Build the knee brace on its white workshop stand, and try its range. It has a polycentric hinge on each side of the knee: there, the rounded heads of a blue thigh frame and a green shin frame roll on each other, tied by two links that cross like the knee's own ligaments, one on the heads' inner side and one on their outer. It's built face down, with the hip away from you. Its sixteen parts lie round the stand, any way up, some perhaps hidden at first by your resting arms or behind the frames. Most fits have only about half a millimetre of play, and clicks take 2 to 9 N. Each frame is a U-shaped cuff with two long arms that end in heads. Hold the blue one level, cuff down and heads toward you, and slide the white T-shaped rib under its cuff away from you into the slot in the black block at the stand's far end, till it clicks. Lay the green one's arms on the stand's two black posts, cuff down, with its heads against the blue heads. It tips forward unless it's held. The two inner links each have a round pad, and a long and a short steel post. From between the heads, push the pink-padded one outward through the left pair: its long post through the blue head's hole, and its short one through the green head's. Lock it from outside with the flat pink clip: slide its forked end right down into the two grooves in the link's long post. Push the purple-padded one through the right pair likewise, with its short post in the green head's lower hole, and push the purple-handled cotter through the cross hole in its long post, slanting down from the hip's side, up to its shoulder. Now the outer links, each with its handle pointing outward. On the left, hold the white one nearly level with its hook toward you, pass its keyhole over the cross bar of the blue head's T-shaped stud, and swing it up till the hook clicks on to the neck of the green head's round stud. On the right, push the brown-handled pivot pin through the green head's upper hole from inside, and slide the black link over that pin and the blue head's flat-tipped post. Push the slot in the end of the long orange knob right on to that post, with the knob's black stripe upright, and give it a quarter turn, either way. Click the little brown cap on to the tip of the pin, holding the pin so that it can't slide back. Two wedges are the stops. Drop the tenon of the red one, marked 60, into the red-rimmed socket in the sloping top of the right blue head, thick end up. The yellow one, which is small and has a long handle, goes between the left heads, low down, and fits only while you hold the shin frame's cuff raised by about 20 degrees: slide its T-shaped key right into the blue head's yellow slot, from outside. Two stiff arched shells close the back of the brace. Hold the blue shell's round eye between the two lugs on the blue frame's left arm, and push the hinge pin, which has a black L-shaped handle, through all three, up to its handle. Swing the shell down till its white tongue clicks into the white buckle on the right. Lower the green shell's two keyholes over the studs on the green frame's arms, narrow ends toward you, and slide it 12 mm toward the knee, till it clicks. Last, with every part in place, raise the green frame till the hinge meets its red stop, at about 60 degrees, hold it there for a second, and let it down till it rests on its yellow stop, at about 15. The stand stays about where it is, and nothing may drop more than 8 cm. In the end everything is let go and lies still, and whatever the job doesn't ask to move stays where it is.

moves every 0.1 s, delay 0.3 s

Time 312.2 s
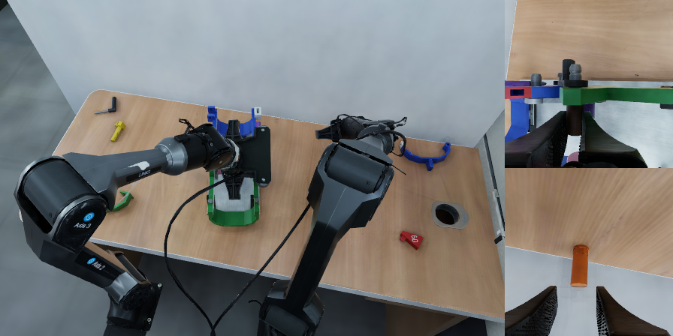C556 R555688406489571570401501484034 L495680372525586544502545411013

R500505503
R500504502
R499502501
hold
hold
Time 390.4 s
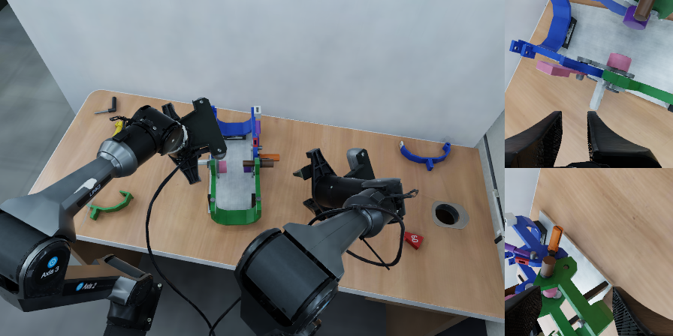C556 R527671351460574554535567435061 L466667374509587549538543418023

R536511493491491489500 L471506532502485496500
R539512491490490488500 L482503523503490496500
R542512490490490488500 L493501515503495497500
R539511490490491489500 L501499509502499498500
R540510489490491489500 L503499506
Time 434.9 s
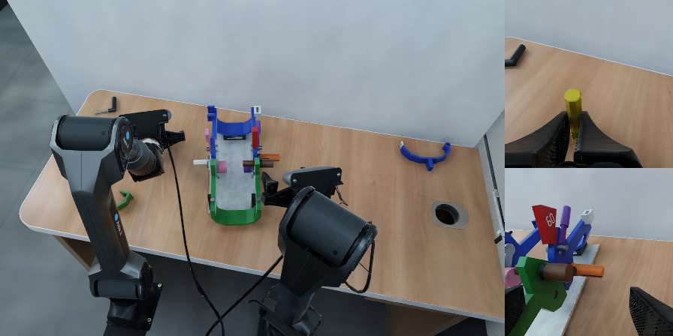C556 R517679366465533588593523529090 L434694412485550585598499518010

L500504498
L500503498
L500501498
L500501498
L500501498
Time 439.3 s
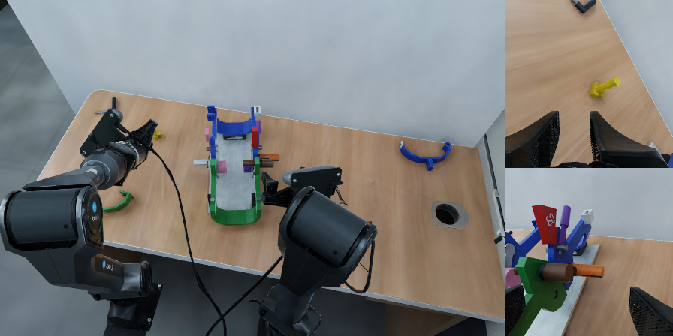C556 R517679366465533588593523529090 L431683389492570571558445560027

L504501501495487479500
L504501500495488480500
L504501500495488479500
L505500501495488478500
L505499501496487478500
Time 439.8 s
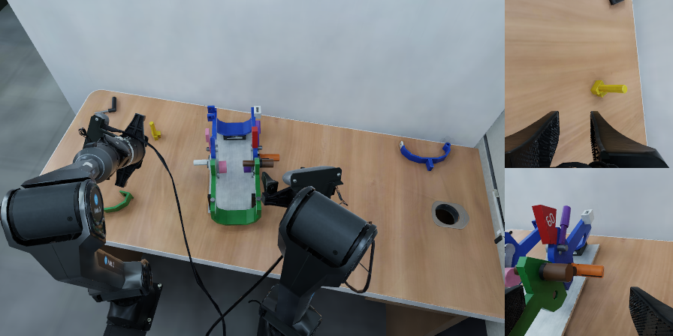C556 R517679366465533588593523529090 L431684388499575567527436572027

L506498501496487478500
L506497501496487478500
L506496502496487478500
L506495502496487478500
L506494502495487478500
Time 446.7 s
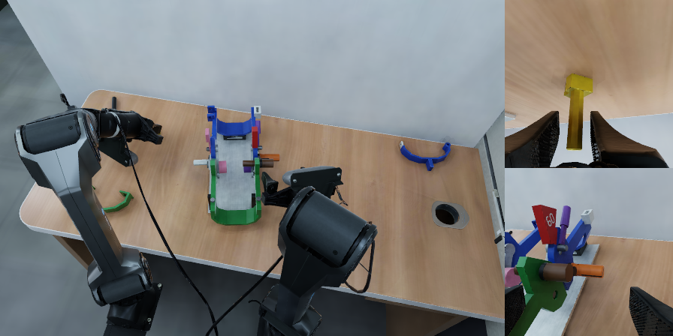C556 R517679366465533588593523529090 L435694412540571558417501556027

L500500500500501501472
L500500500500501500486
L500501499500500500491
L501501499500500500491
L501500499500500500491
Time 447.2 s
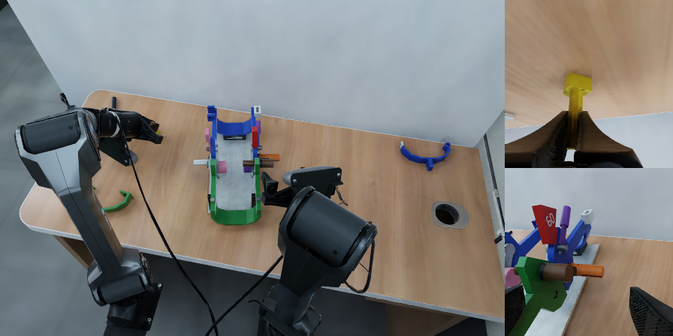C556 R517679366465533588593523529090 L435694413540571558417501556010

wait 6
R499477502500499501460 L499487500500501503491
R497455504499498501460 L499474500501503505491
R493456507496499500460 L497475501503506511491
R489471508493500497466 L494480503506509517491
R489487509492503495478 L494486504507511520491
R490493511493505495492 L492488505508511522491
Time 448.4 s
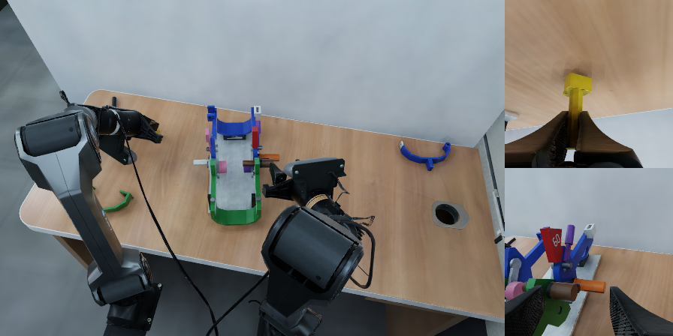C556 R516670368464532588593522530050 L435691412538572557418498557010

R489495511494505495500 L490487507509511523491
R489495512495506495500 L490486508510511523491
R488494511496507496500 L488488506509512523491
R487494510497507497500 L486490504507512523491
R486494507497507498500 L481497499505511523491
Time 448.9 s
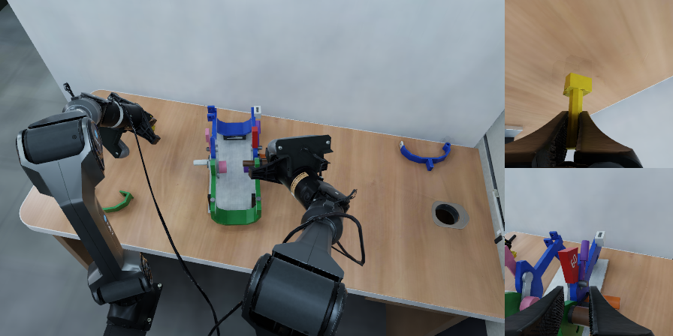C556 R510664371467542585594520527022 L434688413528576558431474568010

R486494506497507498500 L478502495503511524491
R485495503497507498500 L476505493502512524491
R485496501497507498500 L476505493502512524491
R485497499496507498500 L476503494502513524491
R485497497496506499500 L475502494502513524491
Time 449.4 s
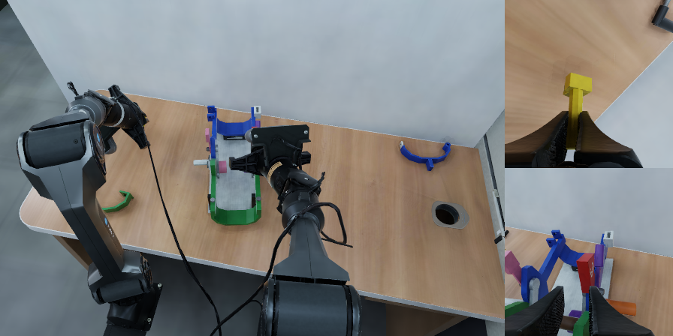C556 R502663374474548584596516521022 L429688412515579559453453575010

R486497495496506499500 L475500495501513523491
R486498493496505498500 L475500495501513523491
R487498491496505498500 L476498496502514523491
R488499490495505498500 L476497497502514523491
R489500488495505498500 L477496498502514523491
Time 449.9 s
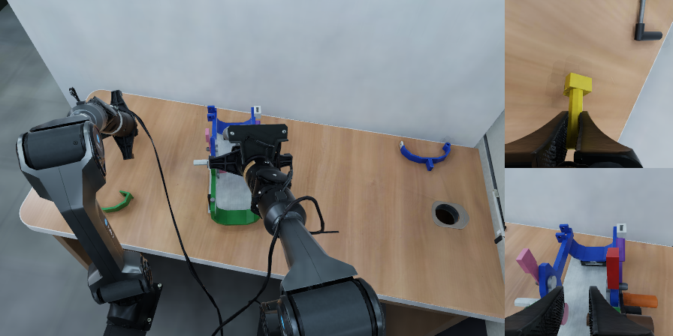C556 R494664372480553582598515515022 L422692409502582557484444581010

R489500487496504497500 L478495498502515523491
R490500486496504497500 L480494499502515522491
R490500485496504498500 L481493499502515522491
R489502480495504497500 L482492500502516522491
R488503475493504497500 L483492501502516522491
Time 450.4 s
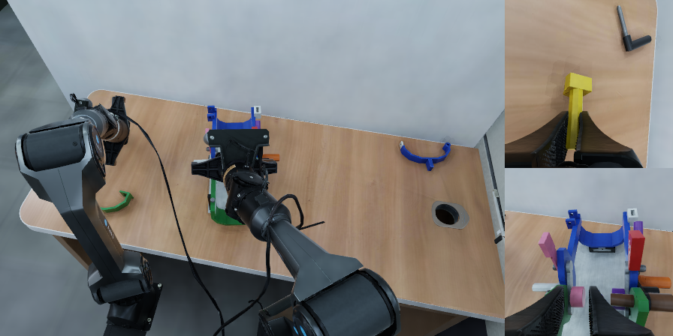C556 R487665367484560579599512510022 L415693407491581558517444581010

R489505468492505495500 L485491502502514519491
R492506463492505494500 L488491502503513516491
R495507463492505493500 L489491503503510514491
R498504473494505495500 L491491503503507510491
R501508481496504496500 L492491503503506509491
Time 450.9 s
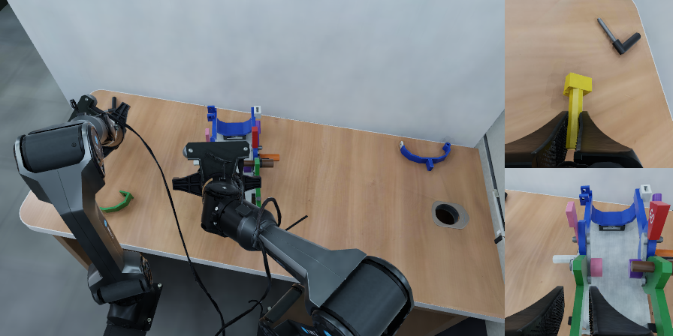C556 R480667357489567573599508508022 L411694405484578560548453574010

R502511487498503497500 L493491503502506509491
R503514490499503497500 L493491503502506509491
R505515492499502496500 L493491503503505508491
R506513494499502496500 L494491503503504507491
R505511496500501496500 L494491503503503506491
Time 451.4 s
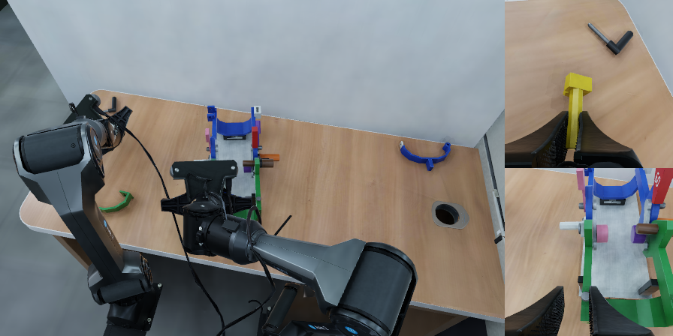C556 R477670347494573568600504505022 L410693405482576562560459568010

R505510496500501496500 L494491504503502505491
R505510497500501496500 L494491504503501505491
R506508498500501496500 L494491503503501504491
R506506499500501496500 L494491503503506509491
R505504500501501496500 L494491503502511514491
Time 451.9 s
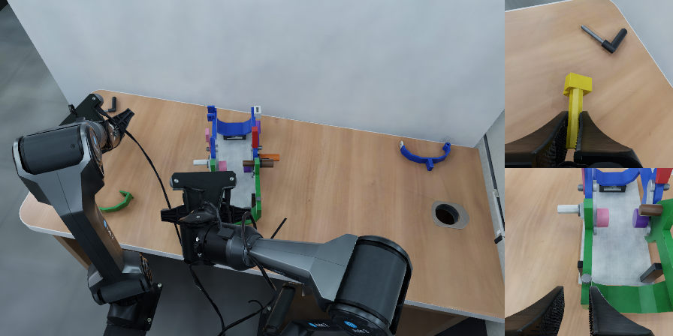C556 R477675344495574567600503504022 L409693405482575564568463563010

R505502501501501496500 L494490503503515517491
R506502502501501496500 L495489504503516518491
R506501502501501497500 L495489504503511513491
R506501502501501497500 L495490504503506508491
R505501501501501497500 L495491504503502504491
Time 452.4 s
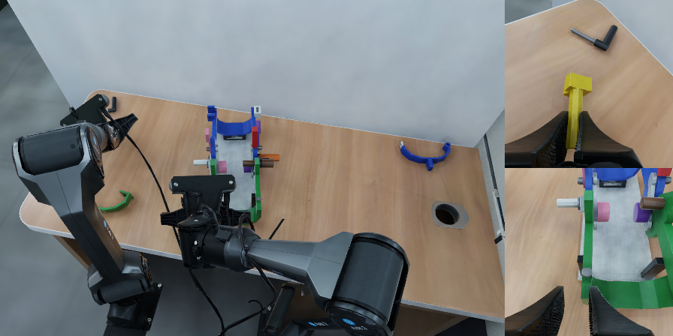C556 R477676343496575566600502504022 L409693405481572567581474552010

R503501501 L495491503503500502491
R502501501 L495491503503500502491
L495491503503500502491
L496493503
L497496502
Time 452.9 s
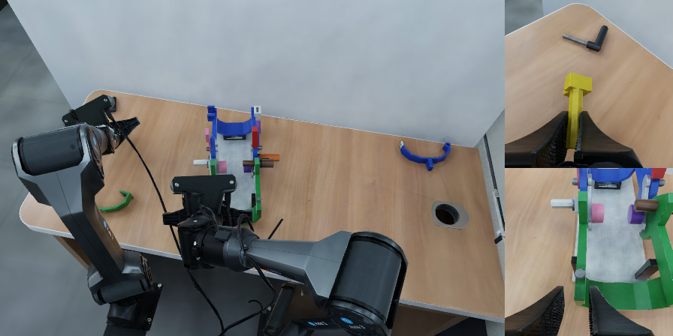C556 R478676343498574567600499503022 L409692406481571568586478547010

L498497501
L499498501
hold
hold
hold
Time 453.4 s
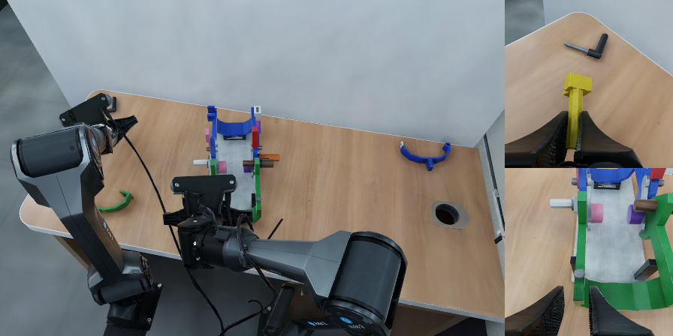C556 R478676343499574567600499503022 L408690406480569569586478546010

L502499501500506505491
L503499501500512510491
L505498501500516514491
L507500499500518516491
L509500498500519516491
L510501498500520516491
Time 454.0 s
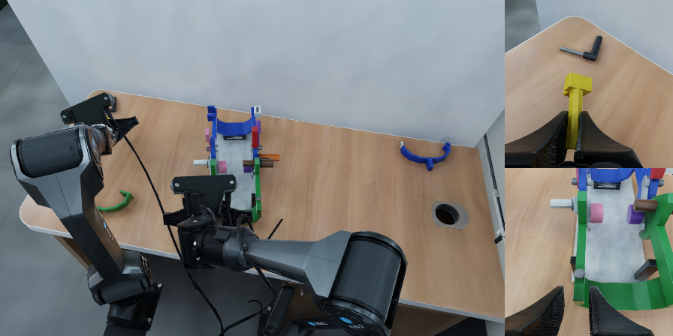C556 R478676343499574567600499503022 L409690407481567572592486537010

L512501498500520516491
L514501497500520515491
L515501496500520515491
L516501496500520514491
L517502496501521514491
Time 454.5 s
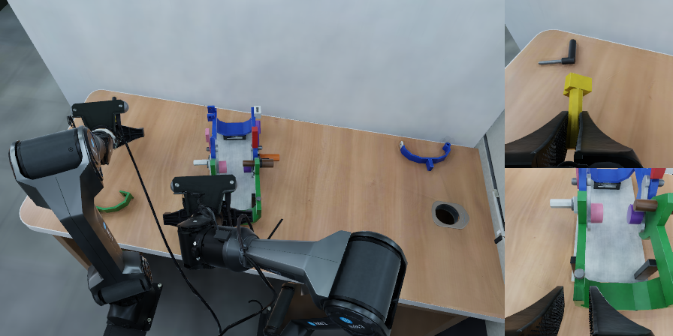C556 R478676343499574567600499503022 L412689407486563576599504514010

L518503495501521514491
L520503493501521513491
L521504492501521513491
L522504491501521512491
L523504491501521512491
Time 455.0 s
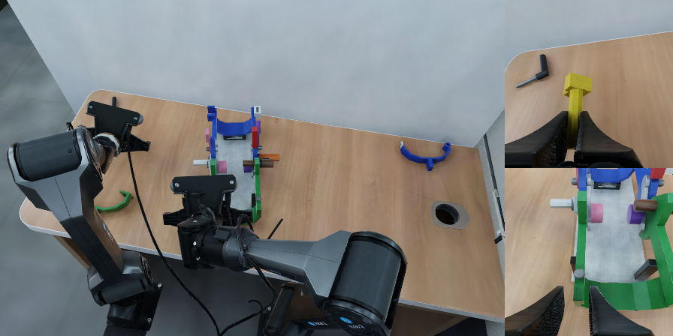C556 R478676343499574567600499503022 L419689406497560580596524485010

L524504489502522511491
L525505488502522511491
L526505486502522511491
L527505485502522510491
L527505484502523510491
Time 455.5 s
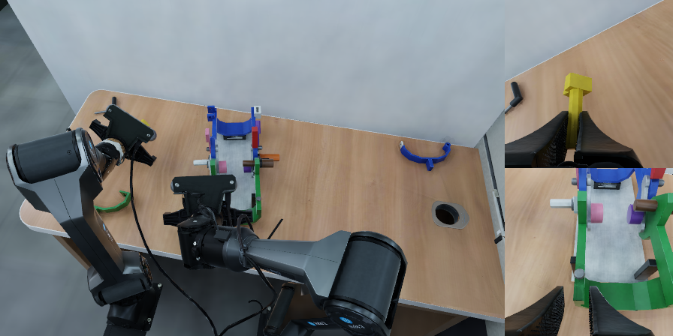C556 R478676343499574567600499503022 L427690403511558580582541459010

L528506482503523509491
L529506480503523508491
L529506478503523508491
L529506477503523507491
L529506475503523507491
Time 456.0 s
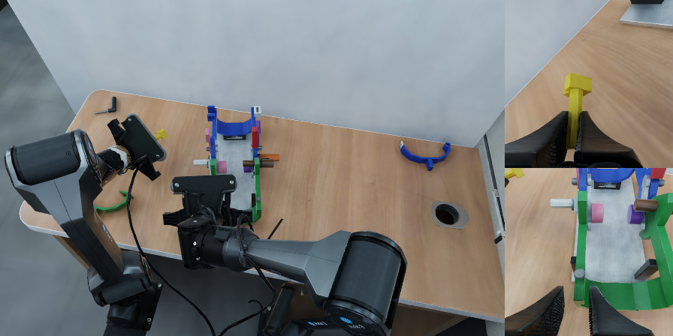C556 R478676343499574567600499503022 L438691397529558577558553438010

L529506473503523506491
L529505471503523505491
L528505471503523504491
L525504472503521503491
L520504476502517502491
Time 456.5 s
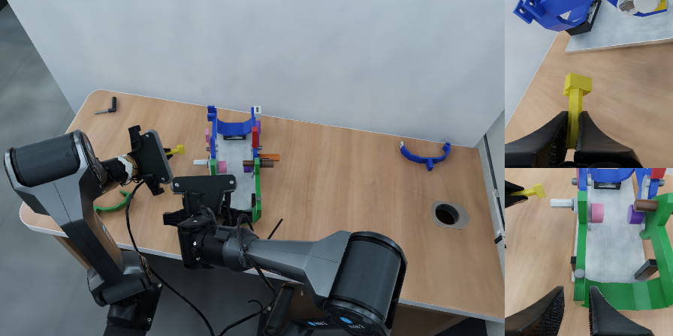C556 R478676343499574567600499503022 L449692388547557567530562427010

L518502481503514500491
L516501485504511498491
L514500487504509497491
L512502489503508497491
L509504491501506497491
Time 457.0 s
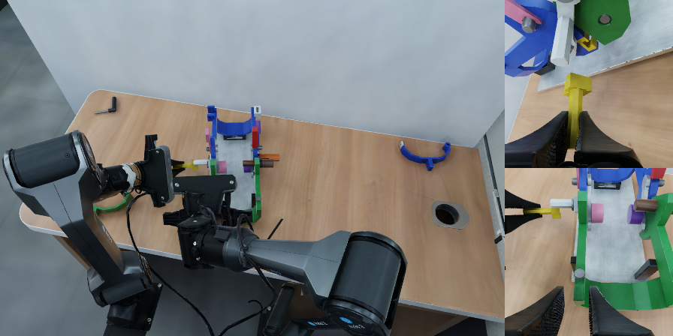C556 R478676343499574567600499503022 L458692380561556557508567426010

L509506493500504497491
L510507496499503497491
L511508497498502497491
L510507499498501497491
L507506499498500498491
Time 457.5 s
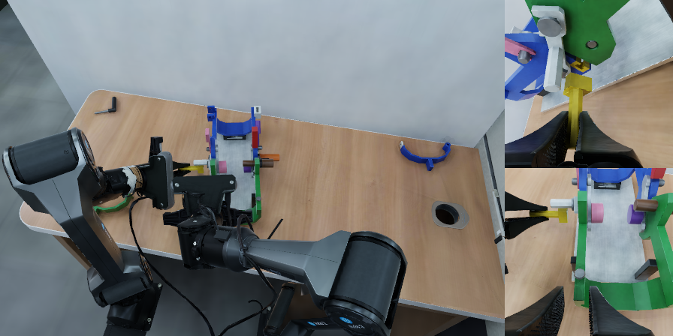C556 R478676343499574567600499503022 L461691377567550554501572431010

L505506498
L503505498497499498491
L503506497497499498491
L503506497497500498491
L503506497497500498491
